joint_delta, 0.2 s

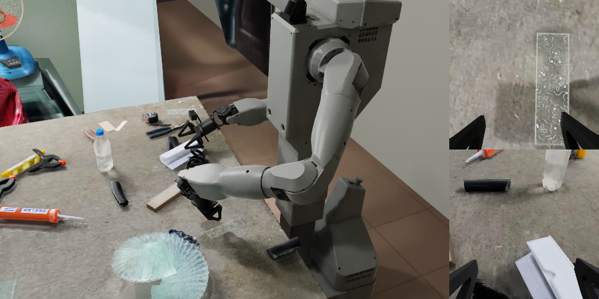R joints 32 -4 -3 125 -4 -27 0, 437 -247 125, 91 1 -41, 1 -100 2, 89. L joints 59 46 -90 -92 -4 -32 81, 444 158 62, -45 -11 -89, -24 97 0, 69. Camera 874 1507 1312, -27 -78 -56, -94 33 0

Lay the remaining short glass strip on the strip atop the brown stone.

R498500501502501497499499 L495511496499501486500502
